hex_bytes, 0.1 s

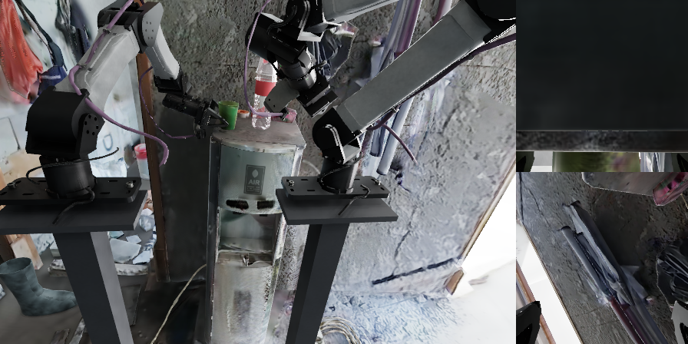R 134 120 650, 40 53 75, -56 -51 65, 89. L -91 256 868, 96 29 3, -3 0 100, 90. Camera 286, 3 46 89, 100 -7 0

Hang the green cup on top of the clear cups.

800800800800800800005806804802800800800000
